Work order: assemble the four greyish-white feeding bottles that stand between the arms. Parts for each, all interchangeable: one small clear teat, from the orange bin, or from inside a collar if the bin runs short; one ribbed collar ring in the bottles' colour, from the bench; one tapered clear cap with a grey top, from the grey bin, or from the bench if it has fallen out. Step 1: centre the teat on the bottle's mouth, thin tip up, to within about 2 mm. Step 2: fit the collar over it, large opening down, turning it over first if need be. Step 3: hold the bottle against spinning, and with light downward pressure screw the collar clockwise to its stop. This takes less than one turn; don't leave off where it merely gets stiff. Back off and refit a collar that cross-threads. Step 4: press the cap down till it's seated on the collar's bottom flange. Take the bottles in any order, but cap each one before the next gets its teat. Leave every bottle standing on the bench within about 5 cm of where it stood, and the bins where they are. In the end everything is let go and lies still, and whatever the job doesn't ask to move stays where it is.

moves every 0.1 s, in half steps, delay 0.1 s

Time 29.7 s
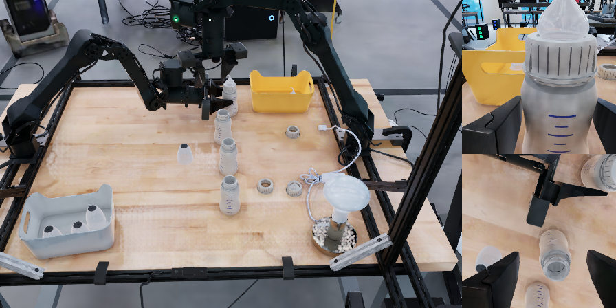C543 R487662494497600500591503542049 L503690520599511507507500400046

R447542403502450504500
R450568409502450504500
R459588423504452504500
R463594432502454506500
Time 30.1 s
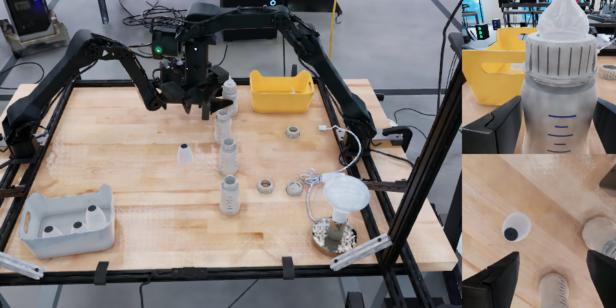C543 R476674472493600500568505573049 L503690520599511507507500400046

R473576452502466504500
R480554465502476502500
R491524483502490502500
R498508496
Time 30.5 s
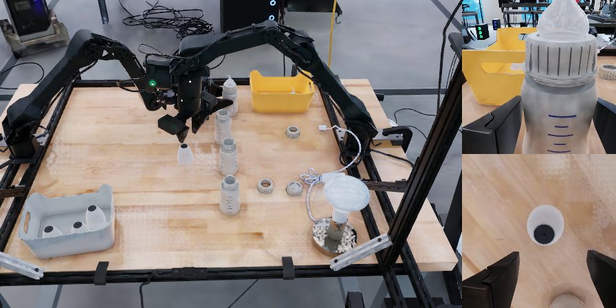C543 R473686464491600499553505585049 L503690520599511507507500400046

hold
hold
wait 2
R488518503499500488500
R476536506500500478500
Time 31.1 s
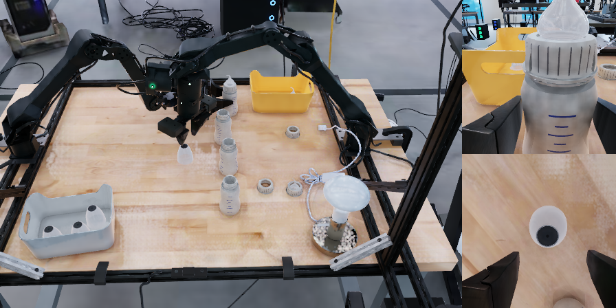C543 R472687465492600499553505584049 L503690520599511507507500400046

R482550505501500482500
R496556500499500492500
R496544498
R498530498
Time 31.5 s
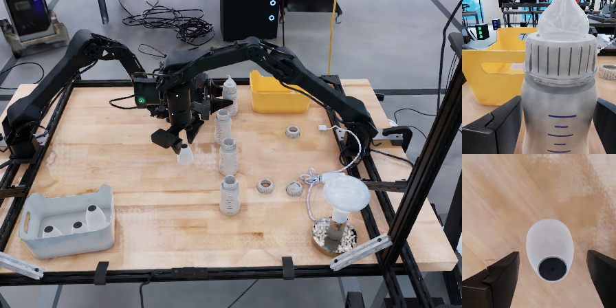C543 R470696466501600500554499584049 L503690520599511507507500400046

R500516498
R500506500
hold
hold
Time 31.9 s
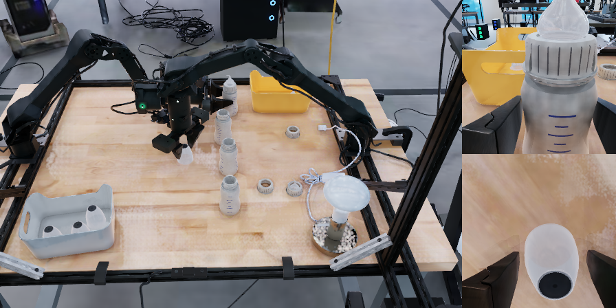C543 R470699465502600500554499584049 L503690520599511507507500400046

hold
R500500498500498500460
R500500500500500500460
R500500500500500500460
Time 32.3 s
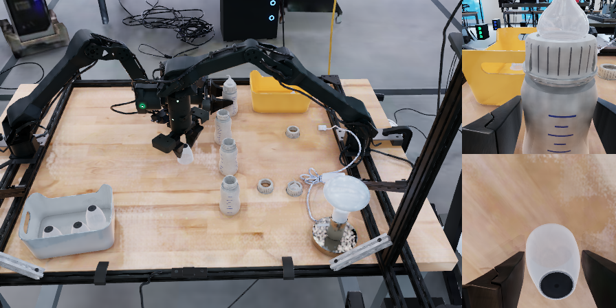C543 R470699465502600500554499584041 L503690520599511507507500400046

R500500500500500500460
R500500500500500500460
R500478500
R500458500
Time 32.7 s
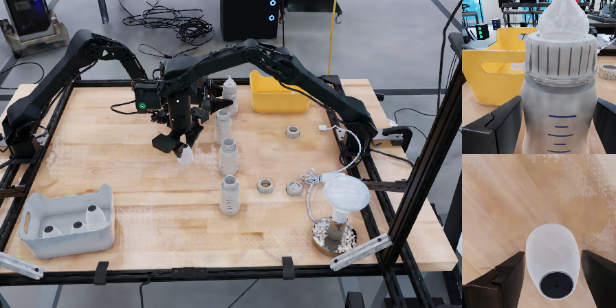C543 R469698465501600500554500584040 L503690520599511507507500400046

R500466500
R500488500
hold
hold
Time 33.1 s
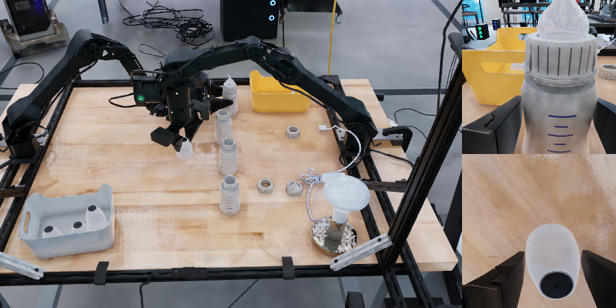C543 R469693465502600500554499584040 L503690520599511507507500400046

hold
R516476505
R533452510
R555422518
R568404523
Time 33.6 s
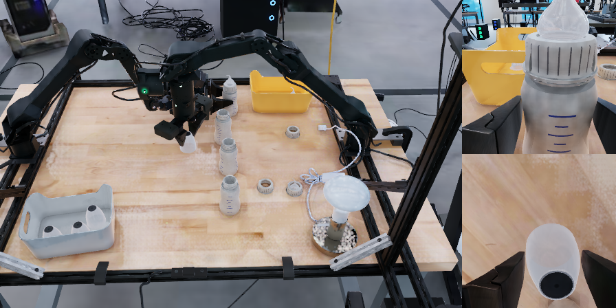C543 R474687467501600500554500584040 L503690520599511507507500400046

R574394525
R574394525
R567400537500498506490
R559402548501498514490
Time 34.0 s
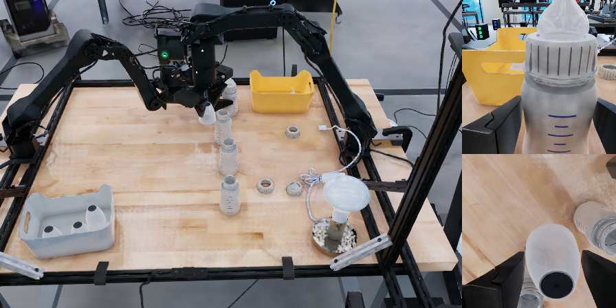C543 R487665472501600499554500584040 L503690520599511507507500400046

R536424580505490518490
R517444605507484518490
R503462624511480515490
R497466629513482515490
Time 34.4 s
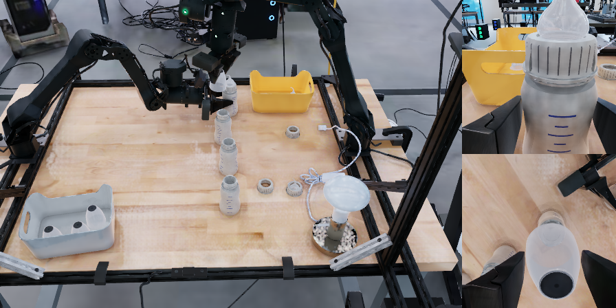C543 R493651489489599501547504588040 L503690520599511507507500400046

R493468627515482513490
R495472625517482511490
R507498596510482501490
R517522569505484492490
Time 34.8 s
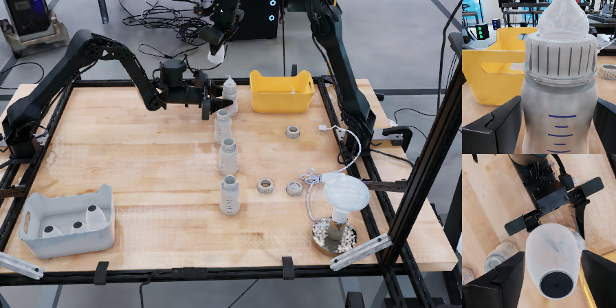C543 R492646514480598508535499594040 L503690520599511507507500400046

R532562530496484478490
R545588507490482469490
R536586498486488469490
R520570499488494477490
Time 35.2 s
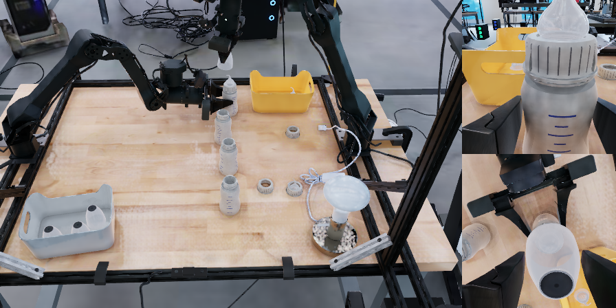C543 R498658519494600503524499597040 L503690520599511507507500400046

R508556499495498488490
R504554500
R502532500
R500508500
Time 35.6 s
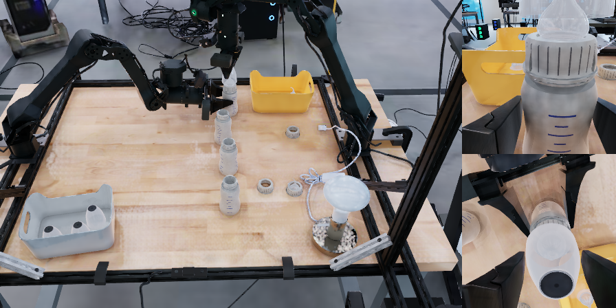C543 R500670519502600499522501597040 L503690520599511507507500400046

hold
hold
hold
hold
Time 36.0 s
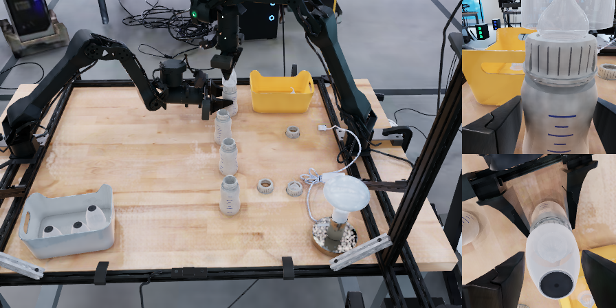C543 R501670519502600499522500597040 L503690520599511507507500400046

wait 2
R500502502
R502504504
R502512502
R502516500
R500514500
R500512500
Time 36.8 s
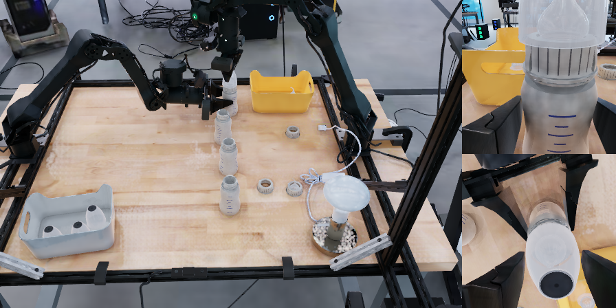C543 R501672519502600499522500597040 L503690520599511507507500400046

R500512500
R500512498
R500512500
R502512500
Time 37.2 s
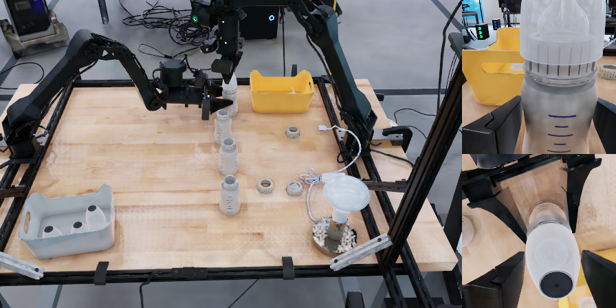C543 R501674519502600499522500597040 L503690520599511507507500400046

R502510500
R502510498
R502510498
R502510498
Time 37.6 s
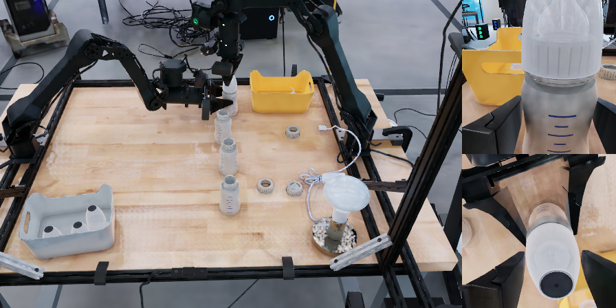C543 R501676519501600500522500597040 L503690520599511507507500400046

R502510498
R504514498
R504514498
R504516498
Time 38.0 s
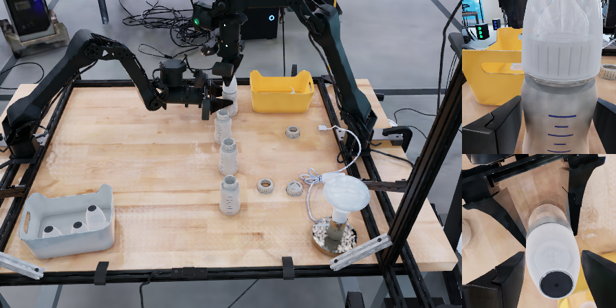C543 R501676519500600500522500597040 L503690520599511507507500400046

R506518496
R500500500500500500490
hold
R502506500
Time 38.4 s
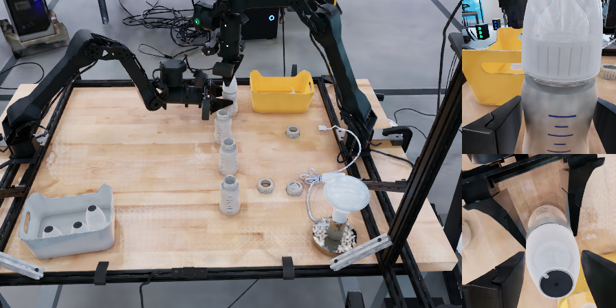C543 R501676519499600501522499597040 L503690520599511507507500400046

R502506500
R502506500
R500506500
R500506498
R502506498500500500514
R502506498500500500513
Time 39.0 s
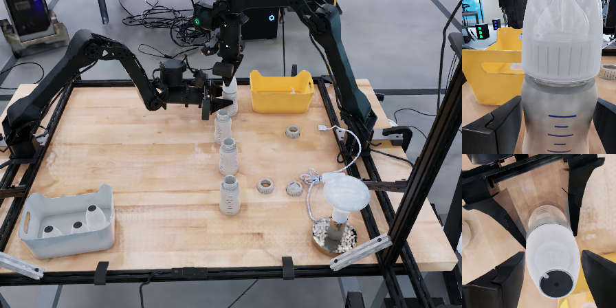C543 R501676519499600501522499597040 L503690520599511507507500400046

R500506500498500498512
hold
hold
hold
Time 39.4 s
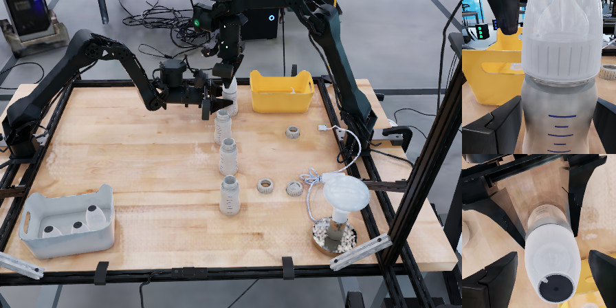C543 R501677520500600500523500597052 L503690520599511507507500400046

hold
hold
hold
R500470500 L500500500500500500521
R502444500 L500500500500500500521
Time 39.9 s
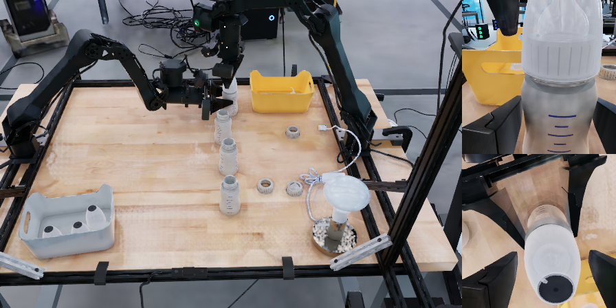C543 R501676520500600501523499597052 L503690520599511507507500400047

R518434505502516498500 L500500500500500500518
R537442511502532496500
R570456527504562496496 L472494496
R601468537506584494500 L443488494
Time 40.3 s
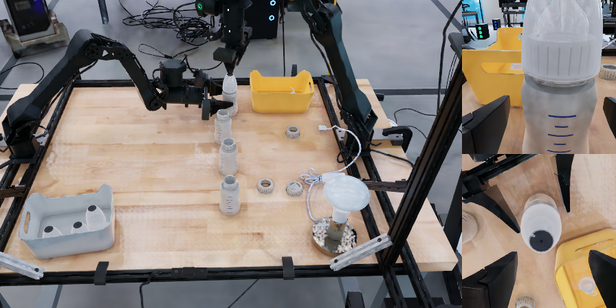C543 R506664521502600501537498593051 L502690520599511507507500400065

R613482542510596493494 L429480465493502511500
R609490541510598493500 L430472439483506519500
R605508539512598495494 L432468409476508528500
R603522537512598495495 L431468399474506534500
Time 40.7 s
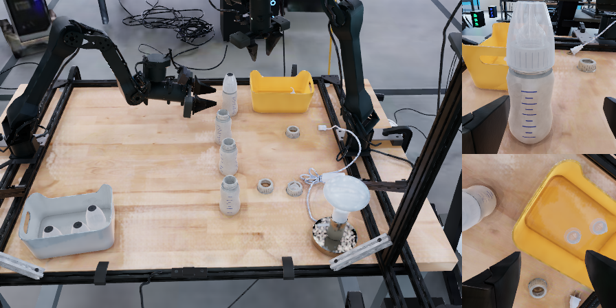C543 R530661531510599505590489543045 L487683509597523503505491401065

R591550534514598495494 L430466393474502536500
R580570529516598495500 L430470393474500536500
R568588525518596495494 L428478393475496538495
R564592524520594497500 L428484393475494538495
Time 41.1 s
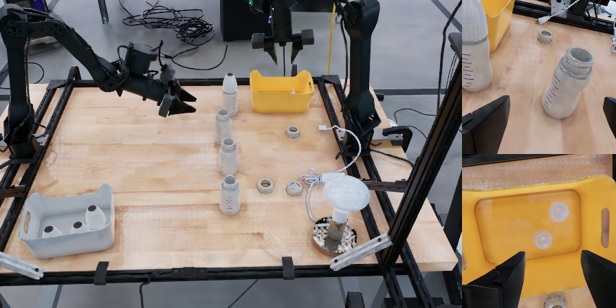C543 R545671536517598506597484484039 L475677490590543497508478403065

R549574517516572497495 L426494391477490538495
R535554514512552499500 L426500391479488538500
R517526507506524500500 L426502389483486539500
R506510500502508500500 L426502393485484539500
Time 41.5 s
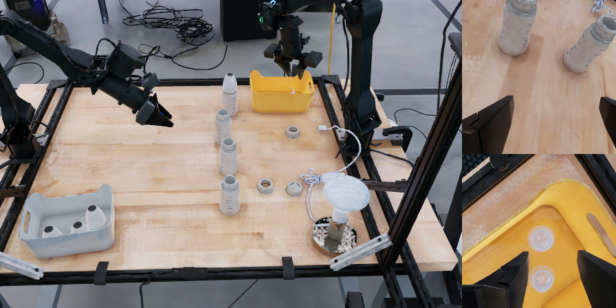C543 R554685540522597508578487439034 L459676465573568495524467409060

L426500391487480537500
L426500393487478537500
L426500391491476537495
L426500393493474537495
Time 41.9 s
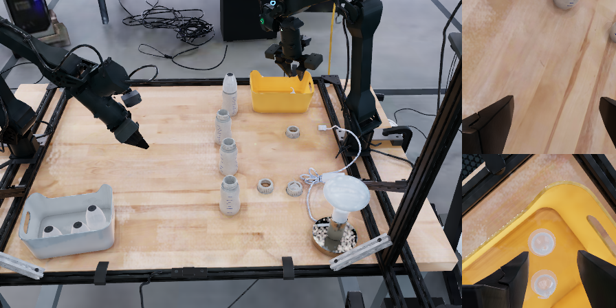C543 R554685540523597508579487440034 L446675446556583498543469415059

L426502393496474534495
L428500393498472534500
L431502397502470534500
L431504399504470532500
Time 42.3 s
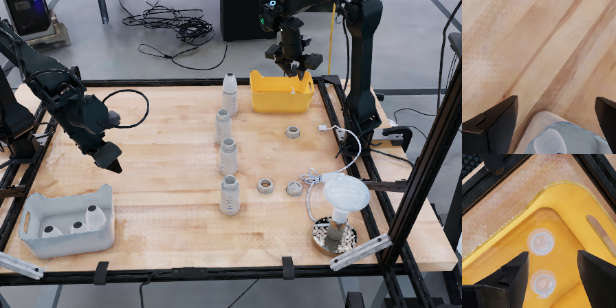C543 R554685540523597508579486440034 L429675422531595507567483427053

L447518423504472526500
L460532445506476524500
L480548473507482520500
L489552487507484516500
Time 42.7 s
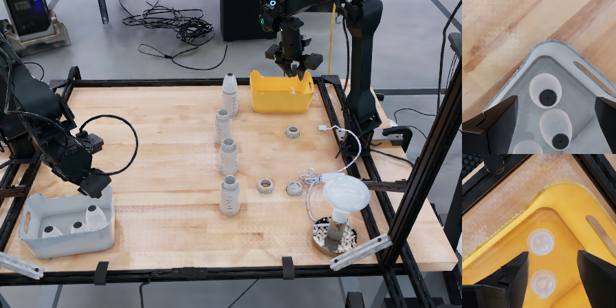C543 R554685540523597508579486440034 L422680411515598515579497439053

L498534496503490508500
L500510498
hold
hold
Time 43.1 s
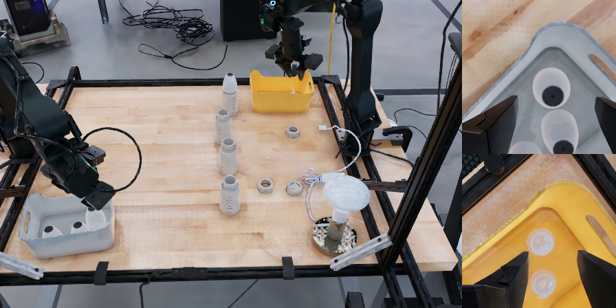C543 R554685540523597508579486440034 L421685410509598518583502444053

hold
R500526502 L500522500
R502556498 L500544500
R502570498 L500554500
R502568500 L500552500
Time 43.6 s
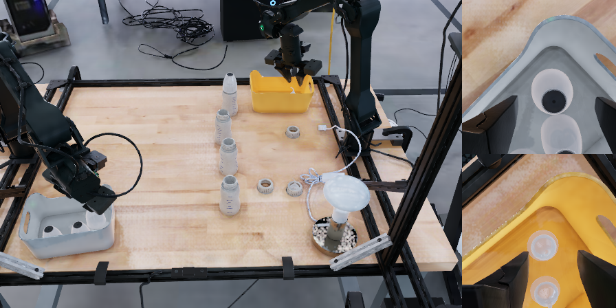C543 R554692539523597508579487440034 L421690410509598517583502444053

R500550500 L500538500
R500534500 L498528500
R502516500 L500512500500502500493
R500506500 L500504500500502500493
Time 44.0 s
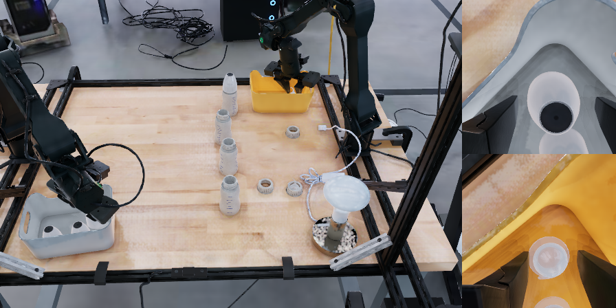C543 R554701539523597508579487440034 L421697410509598517583502444052

L500500500500500500495
hold
hold
hold
R502500500500500500481 L500500500500500500460
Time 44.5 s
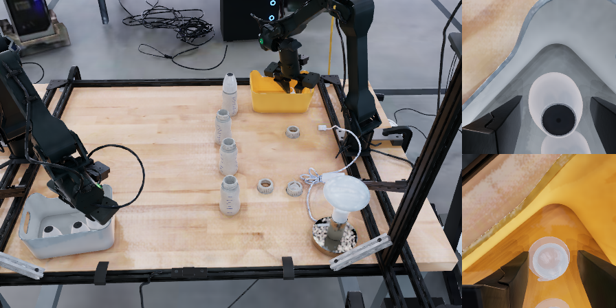C543 R554701539523597508579487440034 L421697410509598518582503443046

R500500502500500500481 L500500500500500500460
R502500500500500498487 L500500500500500500462
R500500500500500500493 L500500500500500500462
R500500500500500500493 L500500500500500500462
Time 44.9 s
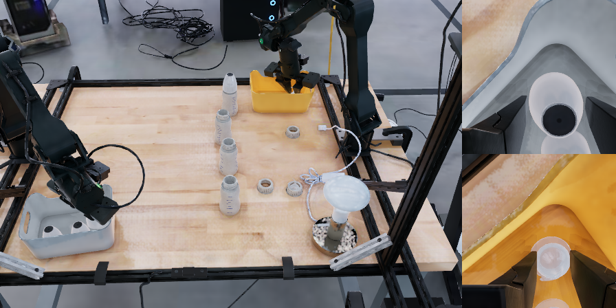C543 R554701539523597508579486440022 L421697410509598518582503443039

R500500500500500500493
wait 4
R500478500 L500478500
R500456500 L500456500
R498466500 L500466500
R498488500 L500490500
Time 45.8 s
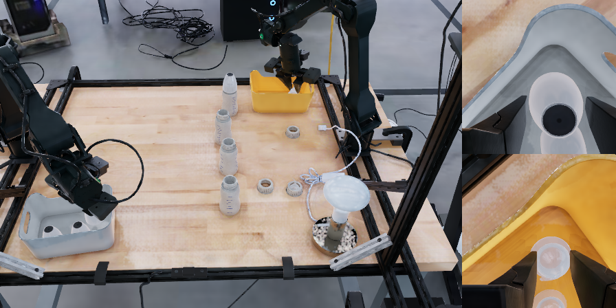C543 R554696539523597508579486440022 L421693410509598517582503443039

hold
hold
hold
L500472500500506500490
L500442500500512500490
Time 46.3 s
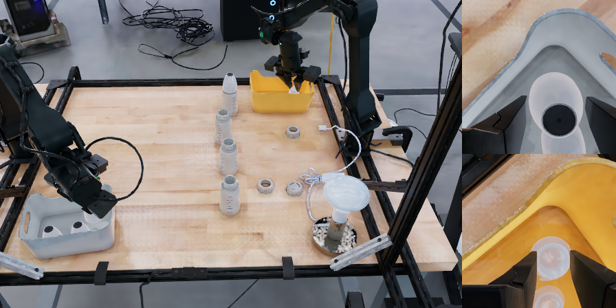C543 R554696539523597508579486440022 L421691410509598517582502443039

L504406500498518500490
L506388504498522502490
L537406517500526500490
L564434528500526500490
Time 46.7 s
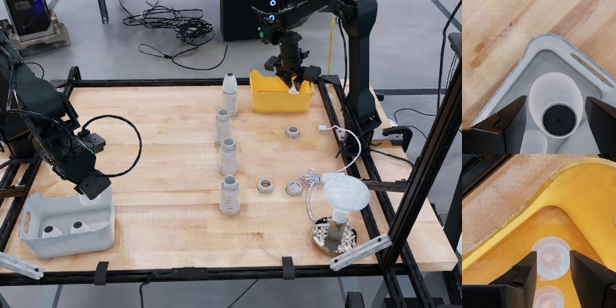C543 R554696540523597508579486440022 L423671411510598515572503431039

L595470540500526500490
L610490549500526500490
L616502554500526500490
L618502550500526498490
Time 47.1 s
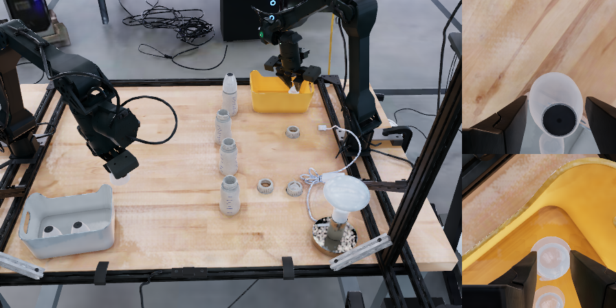C543 R554695540523597508579486440022 L445668420513598511558502419039

L611526546500526500490
L607548545500526498490
L593576540502526498490
L583588534502526498490
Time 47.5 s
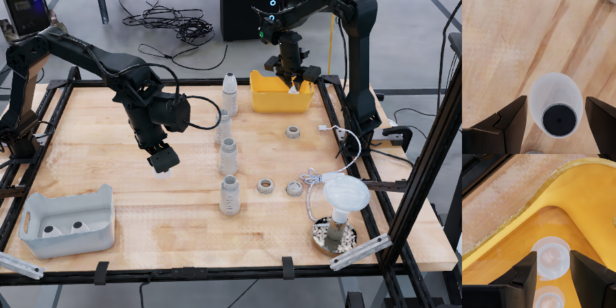C543 R554695540523597508579486440022 L466677429516598508544501410039

L560584524502520500490
L543572519502516498490
L523558508500508498490
L508552503
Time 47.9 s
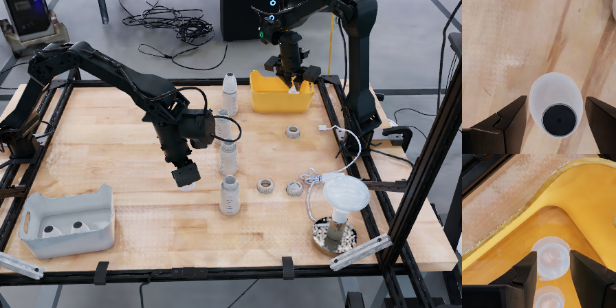C543 R554695540523597508579486440022 L475692433517598507532501405039

L502540502
L500528500
L500514500
L498506498
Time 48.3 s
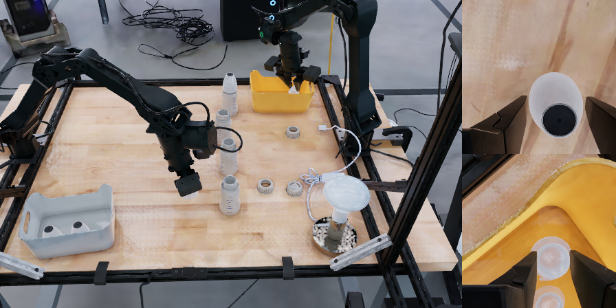C543 R554696540523597508579486440022 L475698433517598507533501405039

hold
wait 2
L500502500500500500514
L500500500500500500512
L500500500500500500510
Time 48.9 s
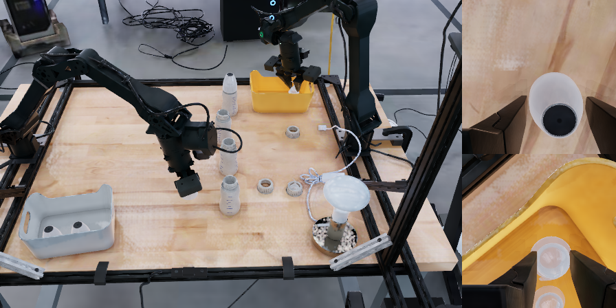C543 R554696540523597508579486440022 L475698433517598507533501405050

hold
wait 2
L500472500
L500444500
L502438504499502490500
